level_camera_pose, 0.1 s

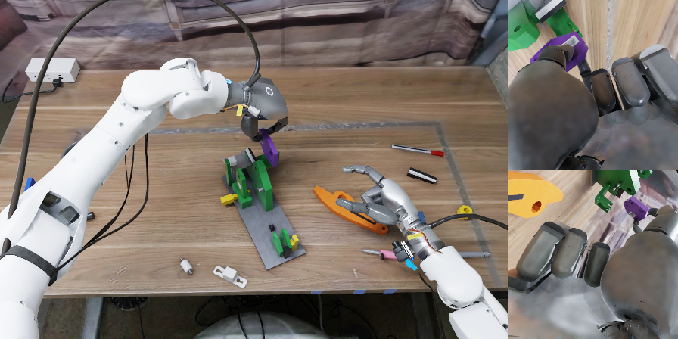R 195 739 455, -95 20 24, -28 -20 -94, 85, tips -55 -113 235, -55 -217 236, -14 -141 137, 7 -140 130, 21 -146 122. L 24 700 579, -15 97 21, 74 -3 67, 9, tips -54 161 215, -55 177 215, -25 149 131, -6 151 126, 10 156 118. Camera 877, 0 82 57, 100 0 0
R549685364405520524472480406085t500500500i500500500m500500500r500500500l500500500 L506675395485597521574497567009t500500500i500500500m500500500r500500500l500500500

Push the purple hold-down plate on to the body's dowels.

R549685364405520524472480406087 L506677396484597519574499567000
